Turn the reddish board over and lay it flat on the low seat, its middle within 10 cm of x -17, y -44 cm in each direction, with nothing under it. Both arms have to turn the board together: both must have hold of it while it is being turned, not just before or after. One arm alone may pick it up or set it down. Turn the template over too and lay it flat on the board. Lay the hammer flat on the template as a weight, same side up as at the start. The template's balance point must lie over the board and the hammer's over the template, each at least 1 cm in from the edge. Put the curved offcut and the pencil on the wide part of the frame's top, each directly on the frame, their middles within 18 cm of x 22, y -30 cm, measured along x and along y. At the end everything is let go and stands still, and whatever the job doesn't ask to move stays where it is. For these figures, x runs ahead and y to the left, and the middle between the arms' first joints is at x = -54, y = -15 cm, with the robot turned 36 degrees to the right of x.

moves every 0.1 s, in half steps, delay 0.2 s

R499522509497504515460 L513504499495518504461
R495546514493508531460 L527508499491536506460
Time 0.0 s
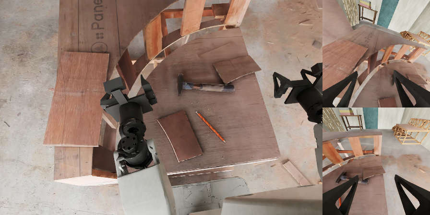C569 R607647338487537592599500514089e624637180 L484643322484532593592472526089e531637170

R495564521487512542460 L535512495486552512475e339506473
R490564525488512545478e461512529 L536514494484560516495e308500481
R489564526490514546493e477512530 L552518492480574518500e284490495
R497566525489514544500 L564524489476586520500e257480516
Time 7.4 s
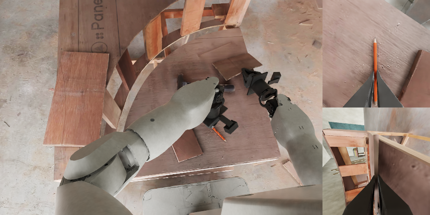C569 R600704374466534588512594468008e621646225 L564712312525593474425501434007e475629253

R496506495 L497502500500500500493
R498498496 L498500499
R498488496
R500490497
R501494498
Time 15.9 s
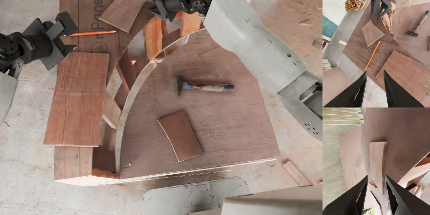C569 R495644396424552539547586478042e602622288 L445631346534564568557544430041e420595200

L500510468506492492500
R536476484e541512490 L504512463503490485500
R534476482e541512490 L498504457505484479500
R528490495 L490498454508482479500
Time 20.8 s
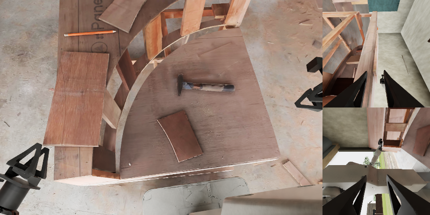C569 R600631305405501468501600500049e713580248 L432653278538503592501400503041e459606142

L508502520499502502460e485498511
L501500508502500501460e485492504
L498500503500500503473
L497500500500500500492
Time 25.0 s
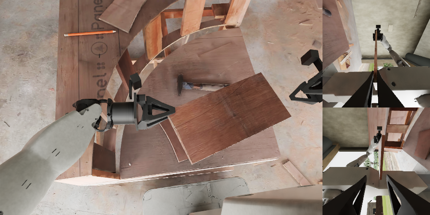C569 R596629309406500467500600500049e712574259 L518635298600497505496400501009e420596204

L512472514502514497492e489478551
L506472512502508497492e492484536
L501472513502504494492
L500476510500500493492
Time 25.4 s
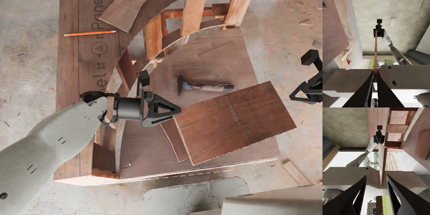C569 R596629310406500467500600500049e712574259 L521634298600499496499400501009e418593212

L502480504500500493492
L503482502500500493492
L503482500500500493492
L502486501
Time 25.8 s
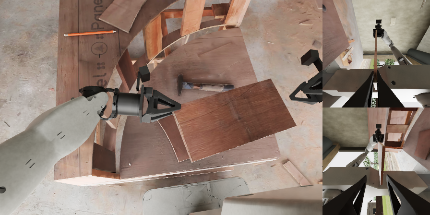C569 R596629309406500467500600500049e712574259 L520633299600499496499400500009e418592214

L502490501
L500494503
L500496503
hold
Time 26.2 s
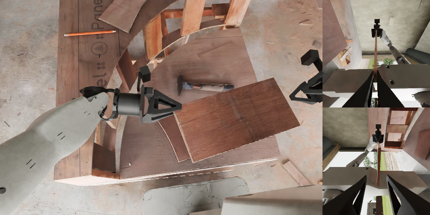C569 R596629309406500467500600500049e712574259 L521632299600497495497400500009e418592214

hold
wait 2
R479502488
R458504476
R449504469
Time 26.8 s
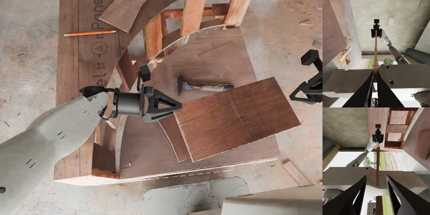C569 R596629310405500467500600500049e711575259 L521631299600496495496400500009e418592214

R446500469
R448500476
R453502480
R471500485500498500460e492502514
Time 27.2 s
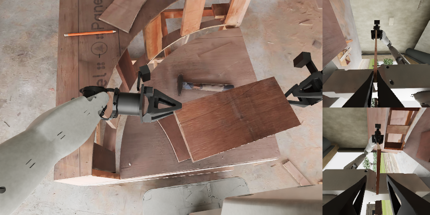C569 R588629307405501468501600501049e710576260 L521631299600496496496400500009e418592214

R489500492500498500460e498496510
R497498500501498498465
R496490509504500501486
R496494502500500503492
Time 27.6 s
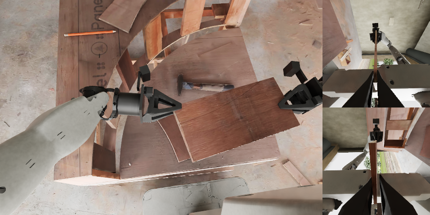C569 R583631302406501467502600498011e709578261 L521632299600497496497400500009e418592214

R497496500500502503492 L501500496
R499496502499502502492 L501500496
R499496502
R498498503
R498498503
R499496504
R500496503
R499496502
hold
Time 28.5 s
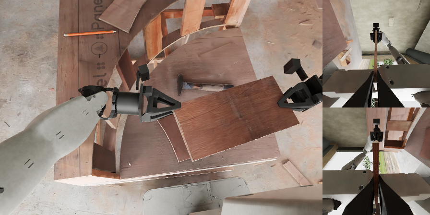C569 R582630302406501467502600500008e709578262 L520631300600497496497400499008e418591214

hold
R502496501506500502492 L502500501504500501492
R500496500510500502492 L500498500509500501492
R500494500522500503492 L501494498522500503492
R500494500534500504492 L501488498533500506492e485470511
R503492500547500506492 L502482497546502508492e482464512
R501492498558500508492 L499474502558502508492
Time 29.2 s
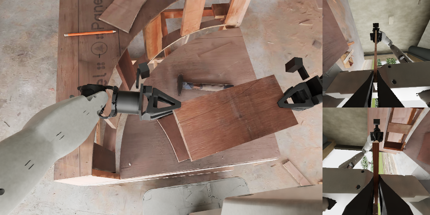C569 R583630303406503467500599510008e710577261 L520630300600498496498401489008e417590214

R500488500565500509492 L497470500566500510492
R502490497568498508492 L499474494569500509492
R503492492569498507492 L501476491569500509492
R502492494569500507492 L499478492571500510492
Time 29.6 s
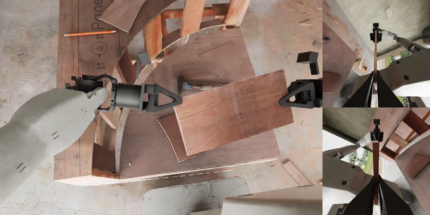C569 R582628303405510471493586551008e711574260 L520625301600507497504415448008e414584215

R501490496570500508492 L500478490571500510492
R501490496570498508492 L500480490571500510492
R501490498570500508492 L498482489570500512492
R501490498570500508492 L498482489570500512492
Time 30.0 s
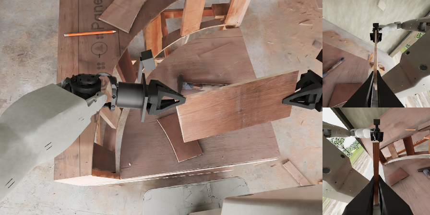C569 R583625304404517478489549587008e714570257 L521619300599514502509452413008e411578211

R500490497570500508492 L496482488568500511492
R500488500571500506492 L498484489571500510492
R500488500571500506492 L497486490571500510492e492472473
R498486499571500506492 L498486489571500510492
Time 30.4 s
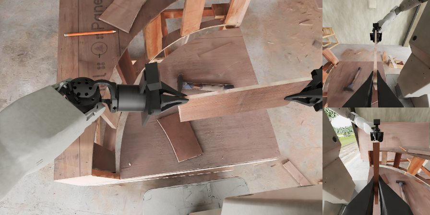C569 R583622305403519488488499599008e716566254 L522615298598518511510502401008e409571207

R500486497573498507492 L498490486572498512492
R499488494571498506492 L499490484569498509492
R499488494570500508492 L498488489568500511492
R500488497571500506492 L497490490568500511492
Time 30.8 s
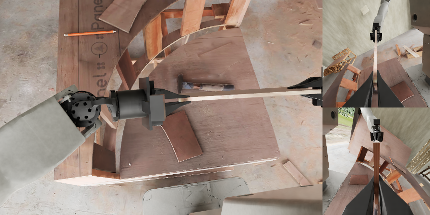C569 R583617306401516497490448585008e718563251 L522611296596517521509552415008e407565203

R500484500573500507492 L497488490571500510492
R498482496576500507492 L497488490574500510492
R498482496575500508492 L497490490572500512492
R498482496573500507492 L499490492571500510492
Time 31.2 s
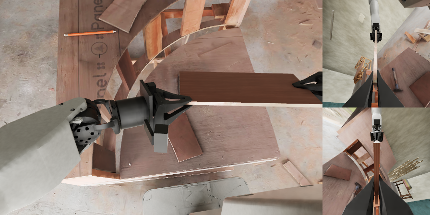C569 R583613307400509503494415552008e718562249 L522608294595512528504585448008e406561201

R498484496560500505492 L497492493558500508492
R496490495545500502492e501508491 L496494495545500505492
R497496493529500501492e500508493 L497496498528500502492
R499502492520500502492 L500498497518502503492
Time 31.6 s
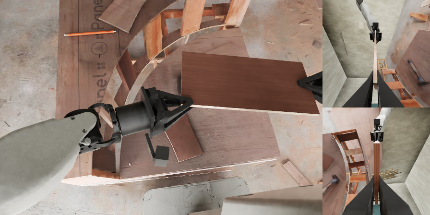C569 R583609307400501505500401512008e718562249 L522606292595506532498599488009e406559199

R500510493512502501492 L498502499508502503540
R499508494506500499492 L497500500504500501540
L496496502501500498533
L496496502502500497513
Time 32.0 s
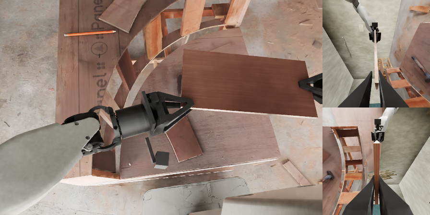C569 R583610306400501506499400503008e719562247 L523607292594506532495600498026e406559199

R500494500 L496496502
R500494500 L496498499
L497500500
hold
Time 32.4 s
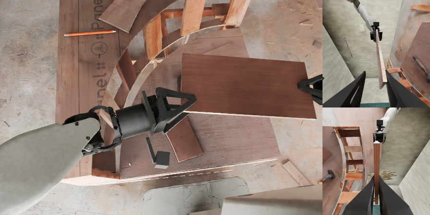C569 R583610306400502505498400501008e719562247 L523606292594504533496600498048e406559199

L476498493
L454498485
L433522480496494509500
L424542479491490516500
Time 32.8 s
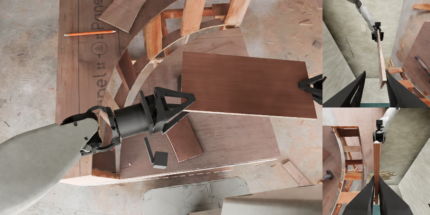C569 R583610306400500505500400501008e719562247 L520604291595502532498600500049e406557198

L450584487483480527460
L477618498480470539460
L503626510475466536465
L517622514474466530485
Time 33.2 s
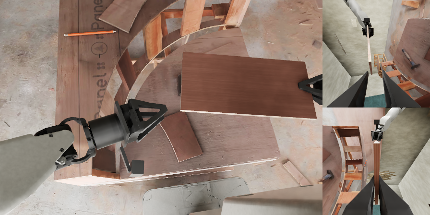C569 R583610306400501505499400500008e719562247 L508617290588520542481598493025e405545196

L524600529478468524500
L526562523485478511500
L526552526486480510500
L517552524486482510500e522584493
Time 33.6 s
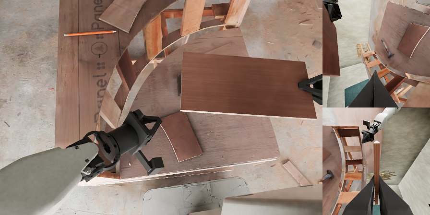C569 R583610306400501505499400500008e719562247 L509640294569547555464589470000e406558196

L521550532487480508500e531598495
L524556529483478507500e534602497
L527566531480476508500e544612504
L534554531484480506500
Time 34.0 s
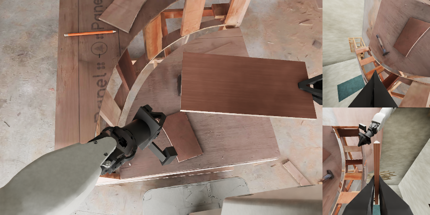C569 R583610306400501505499400500008e719562247 L511648300557557559462582458000e410574197

L530552538485478507500
L526546540487480508500
L527546546487480508500
L527544538485480507500
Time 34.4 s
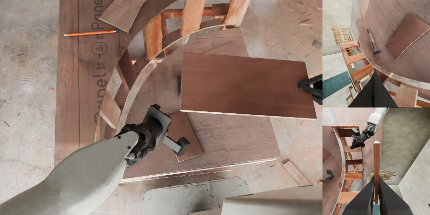C569 R583610306400501505499400500008e719562247 L515661305544569558464573441000e419593199

L527548541485478507500
L527544538487482508500
L526550543484480509500
L524542539485482507500
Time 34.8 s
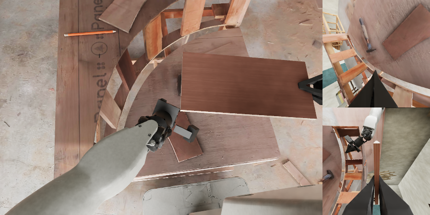C569 R583610306400501505499400500008e719562247 L519672312530578555469563428000e429608205

L527554546481484509500
L523548533481490509500
L523556543477488508500
L520542534481490506500
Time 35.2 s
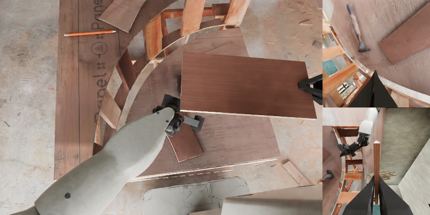C569 R583610306400501505499400500008e719562247 L522683319517587547474550417000e440619214

L513556541474492509500
L520568538465496512500
L515562538469498510500
L521538537478500504500
